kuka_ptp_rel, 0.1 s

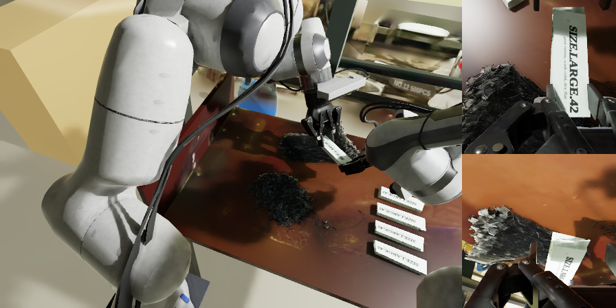R joints 110 -27 -104 -154 9 184 -62, 487 -104 106, 33 44 -84, -80 60 0, 73. L joints -13 33 -4 -99 -31 116 -52, 554 -23 103, -33 -41 -85, -79 61 1, 37. Camera -119 12 731, 61 25 -75, 37 -93 -1

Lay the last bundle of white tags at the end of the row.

R: PTP_REL {A1 0.53, A2 -0.04, A3 -0.40, A4 0.03, A5 0.14, A6 0.35, A7 0.11}
R: GRIP(71.7)
L: GRIP(0.2)
